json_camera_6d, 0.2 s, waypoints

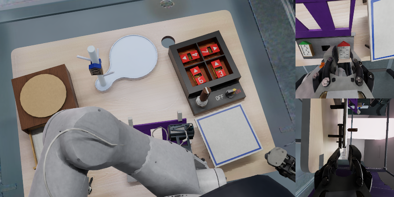R 365 170 963, -81 -52 25, -6 -36 -93, 24. L 107 177 954, -5 -9 99, 99 -11 4, 36. Camera 1029, 0 -32 -95
{"right": {"position": [0.365, 0.170, 0.963], "rotation": [-0.579, 0.772, -0.264, -0.057, -0.361, -0.931], "gripper": 0.024}, "left": {"position": [0.107, 0.177, 0.954], "rotation": [-0.105, -0.990, -0.093, 0.993, -0.109, 0.041], "gripper": 0.036}}

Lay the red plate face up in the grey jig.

{"right": {"position": [0.365, 0.170, 0.964], "rotation": [-0.579, 0.771, -0.265, -0.056, -0.362, -0.931], "gripper": 0.024}, "left": {"position": [0.106, 0.181, 0.958], "rotation": [-0.104, -0.990, -0.091, 0.993, -0.108, 0.044], "gripper": 0.000}}
